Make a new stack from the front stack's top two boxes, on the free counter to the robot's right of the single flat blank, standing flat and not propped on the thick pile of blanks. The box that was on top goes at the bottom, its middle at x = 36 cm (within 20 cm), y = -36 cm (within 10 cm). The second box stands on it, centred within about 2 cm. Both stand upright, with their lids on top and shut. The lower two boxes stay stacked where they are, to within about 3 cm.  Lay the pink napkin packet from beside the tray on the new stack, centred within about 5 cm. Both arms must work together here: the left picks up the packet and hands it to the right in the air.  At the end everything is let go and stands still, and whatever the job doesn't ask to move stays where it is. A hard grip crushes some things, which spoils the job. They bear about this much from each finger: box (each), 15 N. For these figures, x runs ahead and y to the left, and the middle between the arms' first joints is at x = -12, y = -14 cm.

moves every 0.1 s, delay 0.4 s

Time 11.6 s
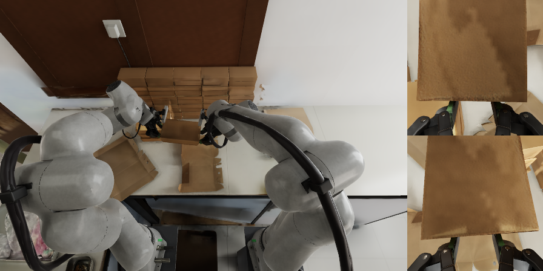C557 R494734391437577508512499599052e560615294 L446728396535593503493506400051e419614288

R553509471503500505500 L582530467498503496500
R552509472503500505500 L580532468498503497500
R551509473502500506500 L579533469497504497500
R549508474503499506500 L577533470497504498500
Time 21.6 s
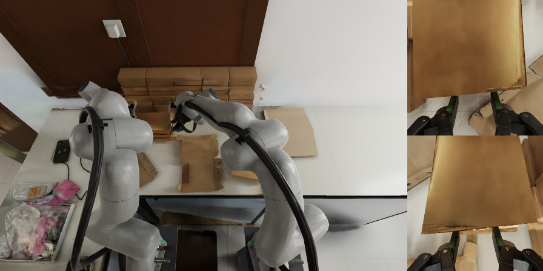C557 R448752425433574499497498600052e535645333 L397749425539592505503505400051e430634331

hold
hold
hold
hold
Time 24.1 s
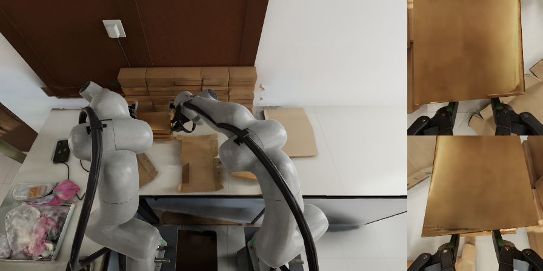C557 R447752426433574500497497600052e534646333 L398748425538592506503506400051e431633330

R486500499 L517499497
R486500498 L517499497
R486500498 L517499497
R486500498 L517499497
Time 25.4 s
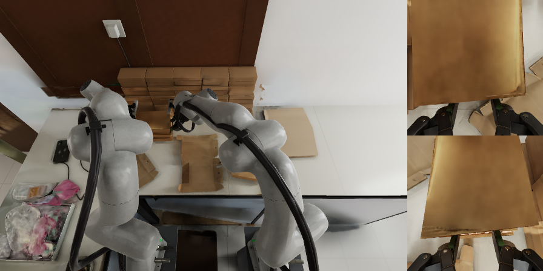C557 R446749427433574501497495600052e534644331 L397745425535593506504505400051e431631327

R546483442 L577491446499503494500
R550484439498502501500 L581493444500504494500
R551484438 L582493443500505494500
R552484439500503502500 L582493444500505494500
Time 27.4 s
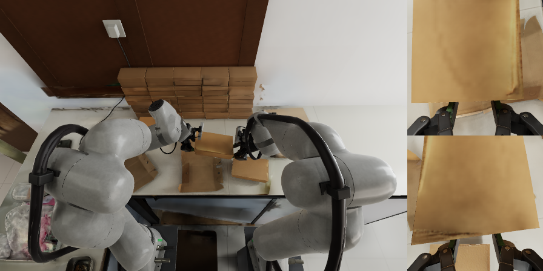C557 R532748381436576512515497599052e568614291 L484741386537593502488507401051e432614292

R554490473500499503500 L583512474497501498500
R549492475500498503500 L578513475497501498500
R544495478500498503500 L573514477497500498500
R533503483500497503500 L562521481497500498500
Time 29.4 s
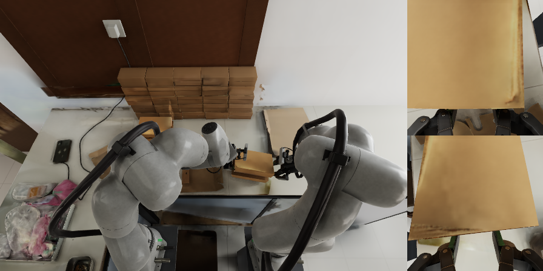C557 R581764364437576515519496598052e578617299 L533761371537593499483505402051e460624303

R486496500499498503500 L514498499499501497500
R496496498499498504500 L504498500499501497500
R506496497499498504500 L493497502499500497500
R514496495499498503500 L483494503
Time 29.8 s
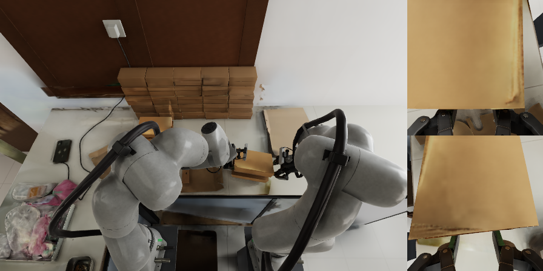C557 R580764364437576515519496598052e578617300 L533761371537593499483505402051e460624303

R524497493 L474491503
R528494492 L461483503
R528490491 L451476501
R526483491 L430469501498490500505
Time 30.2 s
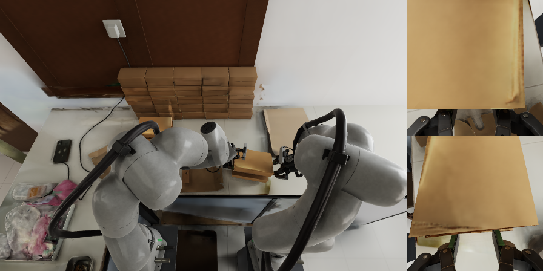C557 R580763364435574515519497598052e578617300 L532761372538593499483506402051e459624303

R524476491 L413466501498480502505
R519469492 L402466500497472504505
R515462494 L398467499497468505500
R510458494 L398468498497466505500
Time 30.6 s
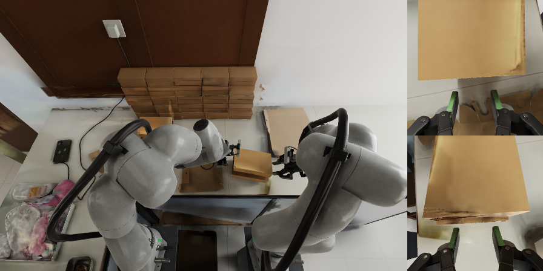C557 R586761364434574515518496598052e579617300 L522758377538592502486507401053e452621301

R508456494 L399469497497465504500
R507456493 L401471497497464503505
R506457493 L403473496497464503505
R506459492495505501500 L404476493495465503506
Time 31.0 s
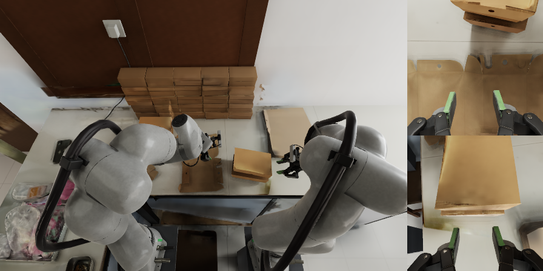C557 R589755363434574513516496599052e580616295 L494749381531595510516506401058e438616293

R506460491491507503500 L406478489494465503500
R505460491486511505500 L405481486493465503500
R505461492481513506500 L405483484493465503500
R503463493479515507500 L406487480492465503505
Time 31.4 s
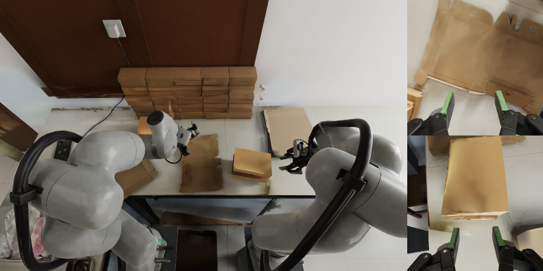C557 R589744364433573514516497599052e580614285 L464741385521596519550506413063e426613281

R501465494478515507500 L407490478492465502505
R496468495477515507506 L408494474492465502505
R492469495476515507506 L407497472491465501500
R488473497476515506506 L407499470491465501500
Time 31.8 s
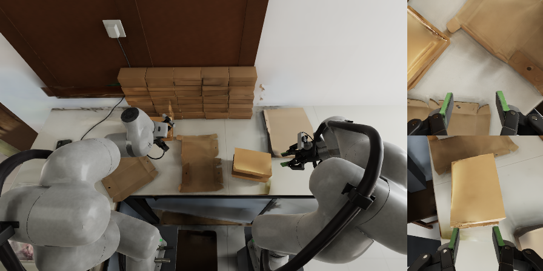C557 R587733364428569511526512596052e579614279 L434735385511597521577505436066e422613271

R485476499477516506500 L408500469491465500500
R481480501477516507500 L409501470491465500505
R478483503478517508500 L410502470490465499505
R476486504477517508500 L408504471490465498506
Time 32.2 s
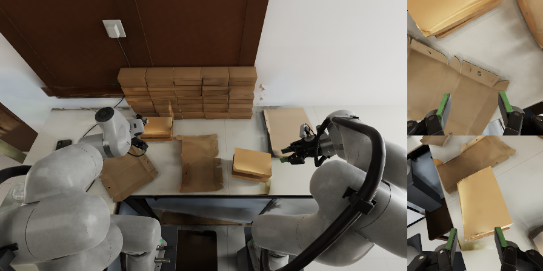C557 R583725364423563507536535586058e579614278 L405733379502598518594504467072e422614266

R475490504477517508500 L406506472489464498500
R473493504477517509500 L406507473489465497500
R472495503477517509500 L406508474489465497500
R471496503477517509506 L406508475489465496505
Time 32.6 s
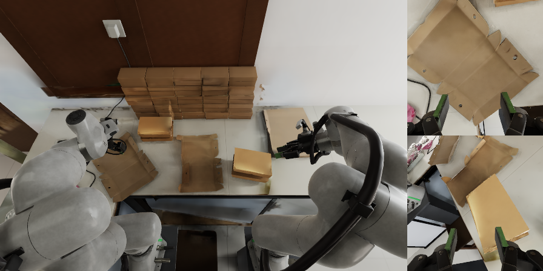C557 R576720366419558505544555572059e578613278 L378732371498599513600502502077e422614267

R471497503476517509506 L406508476489464495505
R471496504476517509506 L408512477490464493506
R471497504476516508500 L409516478491464493500
R471497504476516508500 L411528477492464492500
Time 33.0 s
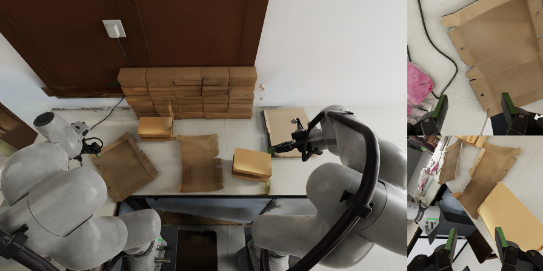C557 R566718368414551507547572552061e577613278 L349732363496600506593502537080e418614277

R471497505476517508500 L413539477492463492500
R475498504478516507500 L427548478493469492500
R478499503480515505500 L439552481494476493500
R483499501484512503500 L455548486495485495505
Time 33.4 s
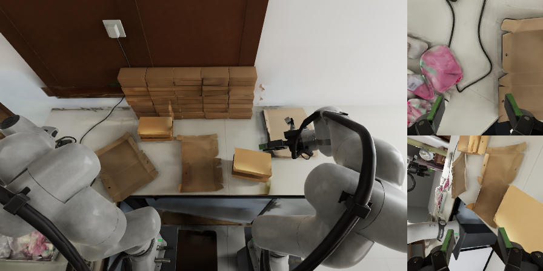C557 R557716370410543509544586528067e577613279 L322735355499600500574500568087e409617292

R486499501486511502500 L467542489497491496505
R490498500489509501500 L478530493498496496500
R493499499490508500500 L484521495500498497500
R497499498493506499500 L490511496
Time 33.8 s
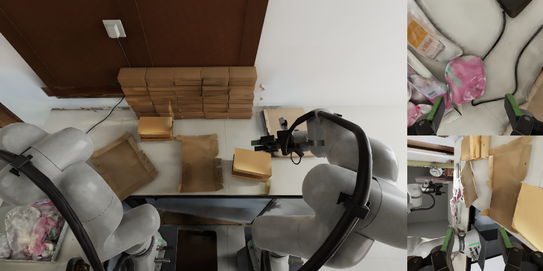C557 R549716372408537512538592507067e576613279 L302749348504600497553501585088e397626308

R500499497494505499500 L494504497
R501500497496504498500 L497500497
R502500497496503498500 L499499498
R502500497496503498500 L500500497
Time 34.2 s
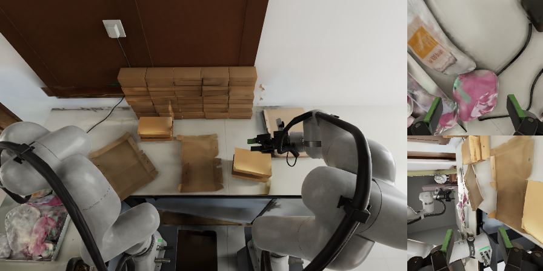C557 R545715373408535515535593498067e575613278 L297757347506600494550502587091e391632315

R501499497497503498500 L501500497502500497500
R501499497498502498500 L501500496
R501500497 L501500497
R501500498 L502500499
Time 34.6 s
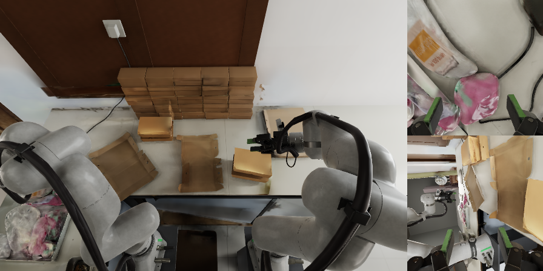C557 R545716373408536516536593496067e575613277 L296757347505600495550502587091e390633315

R501502498 L502500500
R502503499
R502503499
R502502499
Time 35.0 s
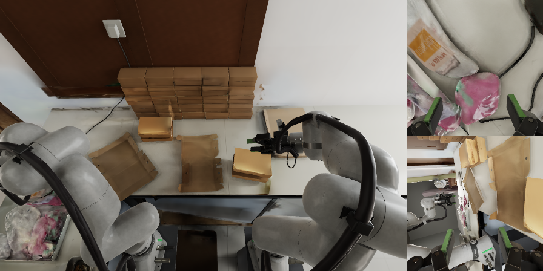C557 R545715372409537517537593494067e575613274 L296757346507600496550500587091e390633315

R502502499
R502502500
R502501500
hold
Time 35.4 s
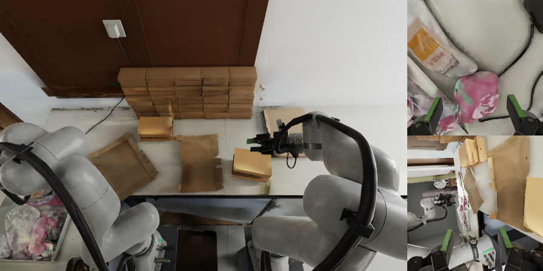C557 R545715372409537517537593493067e575613274 L296757346508600496550499587091e389633315

hold
hold
hold
L500505499499496500500
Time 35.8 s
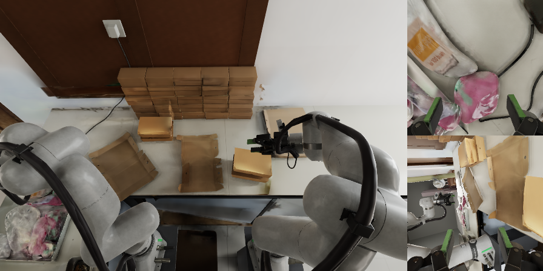C557 R546715372409538517537593493067e575613274 L296757346508600496550499587091e389634315

L500510498499492500500
L500518497499485501500
L500525495499481501500
L498529495499478502500
L496531495499476503500
L496533496499482503500
L496534496499488503500
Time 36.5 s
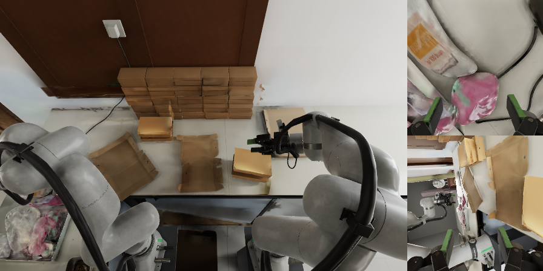C557 R546715372409538517537592493067e575613274 L297761346510599497541499591091e388635316

L496531497499493504500
L495528499500495504500
L495522501500496504500
L495517501500497503500
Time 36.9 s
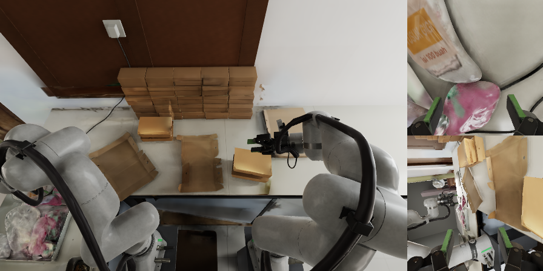C557 R546715372409538517537592493067e575613274 L298770345512599498525499597091e386639319

L495510502500498503500
L494505502501498503500
L494502503501498504500
L494501502501498504500
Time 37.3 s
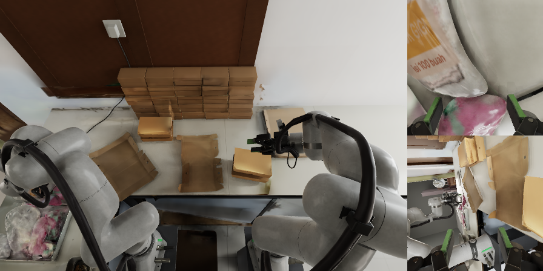C557 R546715372409538516537593493067e575613274 L298778344512599497522500597091e384642321

L494501502501498504500
L495501502501498503500
L497501501
hold
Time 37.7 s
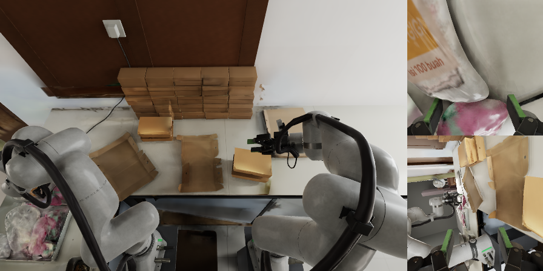C557 R546715372409538516537593493067e575613274 L298779344512599497522500598091e383643322

hold
hold
L502500499
L502500499
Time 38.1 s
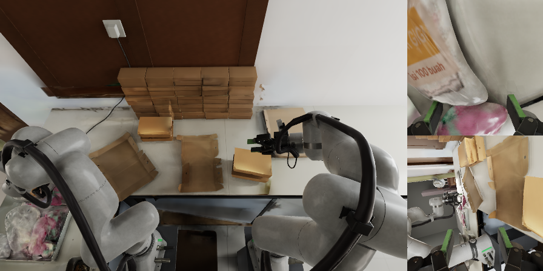C557 R546715372409538516537593493067e575613274 L296779345509600499521500598091e383643322

hold
hold
hold
hold
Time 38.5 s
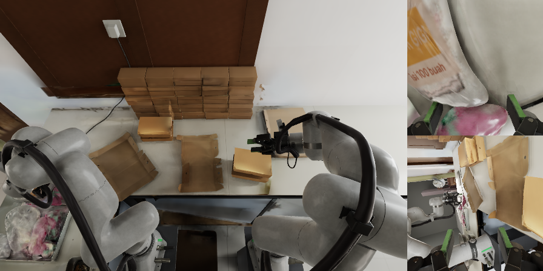C557 R546715372409538516537593494067e575613274 L296779344509600499520500598091e383643321

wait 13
L502499502499504500500
L504498504499508500500
L506498503499513500500
L507498501499516500500
L507498498499517501500
L507499496499518501500
L507499494499518501500
L507499494499519500500
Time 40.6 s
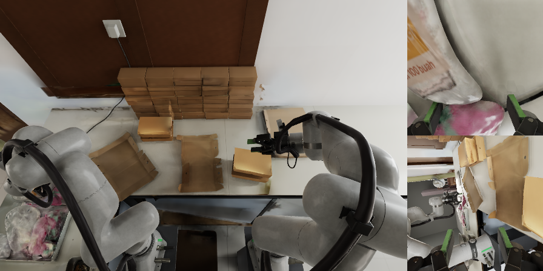C557 R546715372409538516537593494067e575613274 L298779346509600498528499596091e384642321

L507499493499514500500
L508499492500509500500
L505499492500505500500
L503499493499504500500
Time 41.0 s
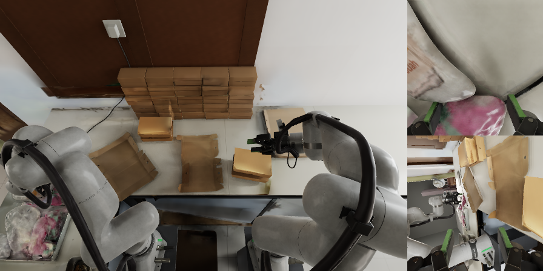C557 R546715372409538516537593494067e575613274 L300779346508600496543500590091e385641321

L501499495499503500500
L499499496499503501500
L498499497499503501500
L498500497499503501500
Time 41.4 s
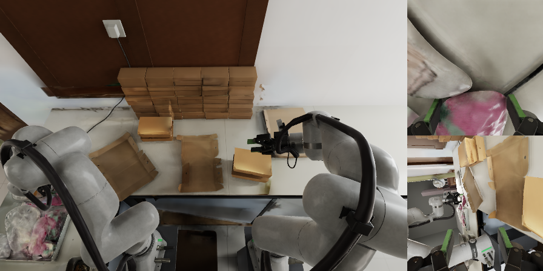C557 R546715372409538516537593494067e575613274 L303779345508600496548499588091e385640320

L499500497
L499500498
hold
hold
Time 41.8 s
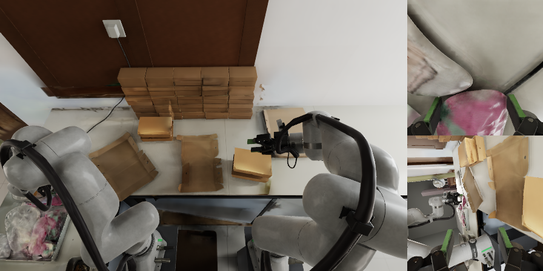C557 R546715372409538516537593494067e575613274 L303778345508600496549500587091e386639320

hold
L500500499500500500460
L500500499500500500460
L500500499500500499460
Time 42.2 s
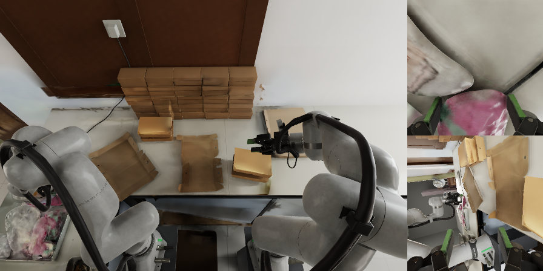C557 R546715372409538516537593494067e575613274 L302778344507600495550500587091e386639320

L500500499500500499460
L500500500500500499460
L500500500500500499460
hold
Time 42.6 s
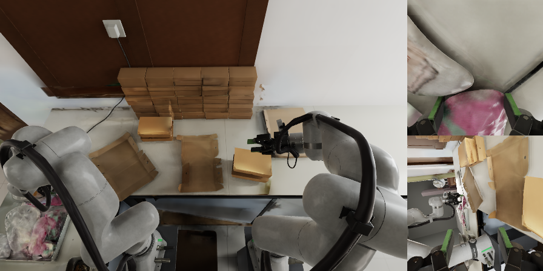C557 R546715372409538516537593494067e575613274 L302778344507600495550500587085e386639319

hold
hold
hold
hold
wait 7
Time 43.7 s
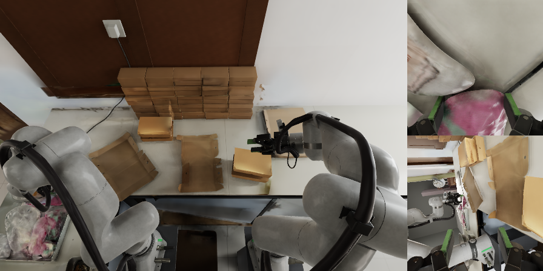C557 R546715372409538516537593493067e575613274 L303778344508600495550500586085e386639319

hold
hold
L503498505
L507496511
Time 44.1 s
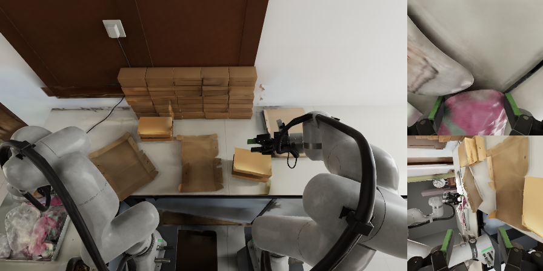C557 R546715372409538516537593494067e575613274 L303778344508600496550500586085e386639319

L513490519
L518484524
L518466523
L517451519
L519432515499497501490
L523420512498495500490
L542423514498494499490
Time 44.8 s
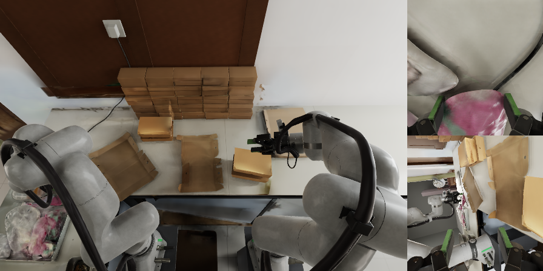C557 R546715372409538516537593494067e575613274 L306775351509600496552499585085e388637319

L559432516498493497490
L576451517498493497490
L586467515497493497490
L592479513497493497490
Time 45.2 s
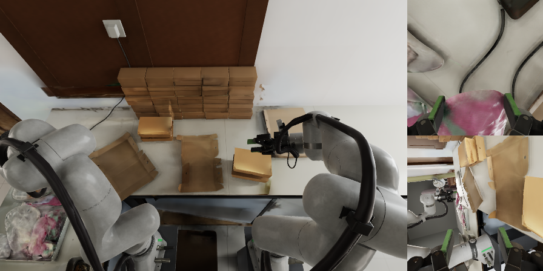C557 R546715372409538516537593494067e575613274 L311755357509599495551500586085e396629313

L595483513498494496490
L595484513498494496490
L593484513498494496490
L592483513498493497490
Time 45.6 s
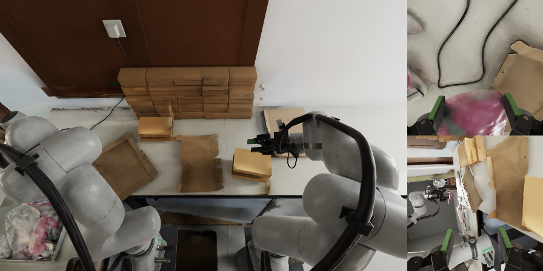C557 R546715372409538516537593494067e575613274 L332741365513599493547500588085e406621304

L592483513498493497490
L591484512499493497490
L590485511499493497490
L592487509499493496490
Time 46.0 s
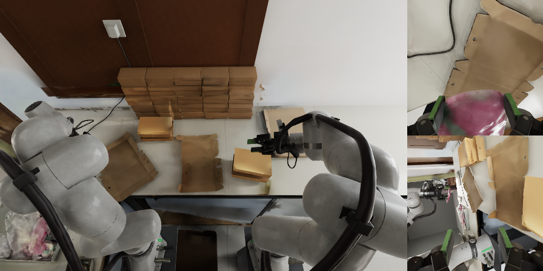C557 R546715372409538516537593494067e575613274 L359736372519598491543500590085e414616296

L594489509499492495490
L595492507499492494490
L595494505499492494490
L595497501499492494490
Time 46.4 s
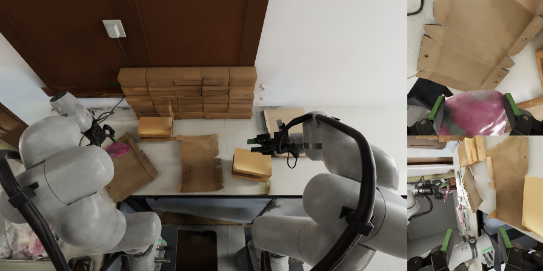C557 R546715372409538516537593494067e575613274 L385731378522597489540502592085e419614289

L596499499499492494490
L596501497500491494490
L595503496500491495490
L592506495501491495490
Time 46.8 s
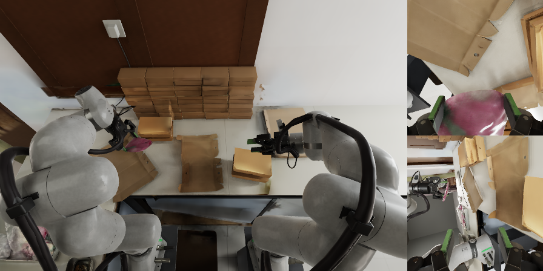C557 R546715372409538516537593494067e575613274 L412728382526596488536502593085e423613285

L590508494501491495490
L590509493501491495490
L590510493501490495490
L590510494501490495490
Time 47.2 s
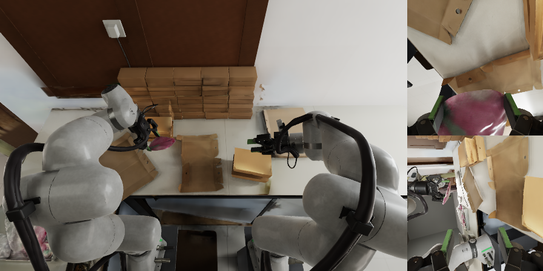C557 R546715372409538516537593494067e575613274 L441728381532594486532503595085e426613282

L589511495501490495490
L588513496501491495490
L589514497500491495490
L581514499500491496490
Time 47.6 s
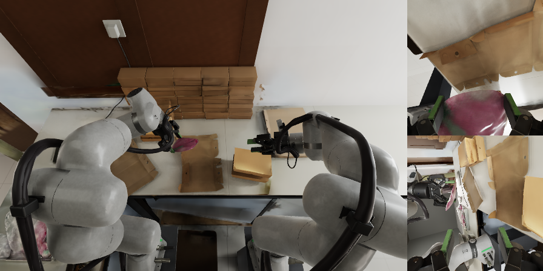C557 R546715372409538516537593494067e575613274 L469729379537592487528502596085e429613282

L573513502500491496490
L560511505500492497490
L551511507500493498490
L539509508500494498490
